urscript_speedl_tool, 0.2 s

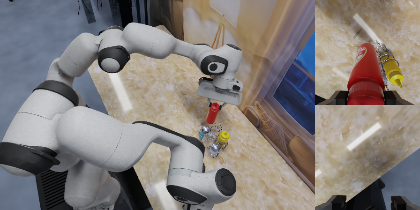R 100 847 177, -26 96 6, -24 0 -97, 52. L 267 848 587, -14 90 -41, 94 -1 -34, 38. Camera 1082, -1 82 57, 100 1 0

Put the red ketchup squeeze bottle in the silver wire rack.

speedl(in_tool([0.000, 0.000, 0.000, 0.00, 0.00, 0.00]), a=5) # right
rq_move(85) # right
speedl(in_tool([-0.008, 0.029, -0.003, 0.00, 0.00, 0.00]), a=5) # left
rq_move(165) # left
